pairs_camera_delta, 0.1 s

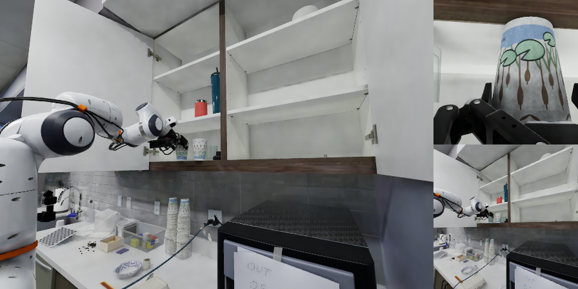R -212 28 1052, 40 62 68, -89 7 46, 88. Camera 634, -1 -99 12

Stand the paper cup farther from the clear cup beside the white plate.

position x=+3 y=-3 z=+0 rotation rx=+0.0 ry=+1.9 rz=-0.6
